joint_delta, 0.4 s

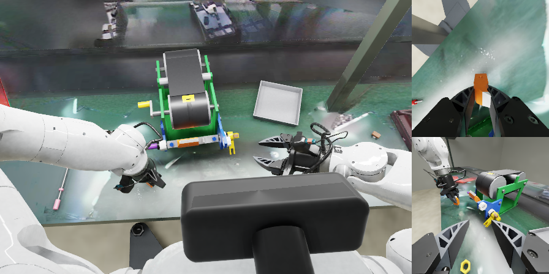R joints -56 -13 12 -109 51 -12 18, 360 -127 170, 42 81 -41, 89 -46 0, 46. L joints -8 -50 58 -104 72 -24 -16, 354 194 46, 13 -11 -98, 65 76 0, 23. Camera 11 48 872, 50 -3 -87, -5 -100 0

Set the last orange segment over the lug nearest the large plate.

R500500500500500500500501 L467515503475493483495477
